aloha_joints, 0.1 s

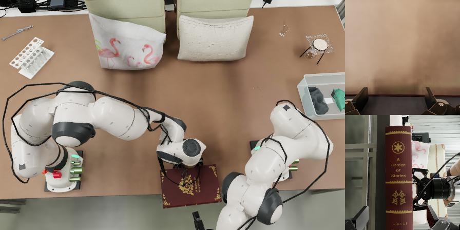R joints 126 78 34 -72 -75 49 74, -266 -121 25, 97 23 0, 0 0 100, 88. L joints -77 38 -19 -108 18 143 -110, -50 -101 15, 0 0 -100, 6 -100 0, 88. Camera -288 -21 1257, 39 -1 -92, -5 -100 -1
[-1.341, 0.658, -0.336, -1.893, 0.310, 2.502, -1.912, 1.00, 2.195, 1.366, 0.587, -1.260, -1.309, 0.856, 1.283, 1.00]

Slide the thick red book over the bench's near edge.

[-1.290, 0.616, -0.347, -1.927, 0.298, 2.498, -1.866, 1.00, 2.119, 1.316, 0.596, -1.390, -1.310, 0.888, 1.334, 1.00]
